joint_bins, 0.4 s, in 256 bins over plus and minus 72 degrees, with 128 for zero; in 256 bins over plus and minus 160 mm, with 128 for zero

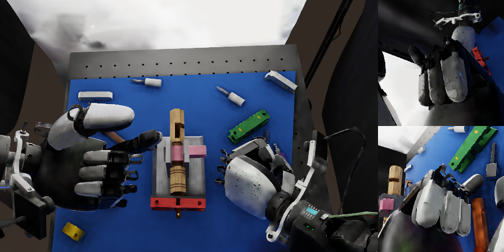R joints -50 -66 52 20 32 -160, 447 -129 17, 41 -17 -90, -38 -92 0, 16, tips 47 95 65, 49 52 70, 27 75 4, 40 74 -11, 54 71 -26. L joints 13 -44 61 118 -58 148, 374 69 283, 60 -71 37, -6 -50 -87, 37, tips 29 -107 73, 29 -46 75, 13 -73 13, 26 -76 -3, 41 -77 -15. Camera 174 17 684, 46 -1 -89, -2 -100 0

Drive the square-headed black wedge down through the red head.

129 126 133 123 126 134 49 128 128 128 128 128 128 128 128 128 128 128 128 128 128 128 128 128 128 128 128 128 114 128 128 128 128 128 128 128 128 128 128 128 128 128 128 128
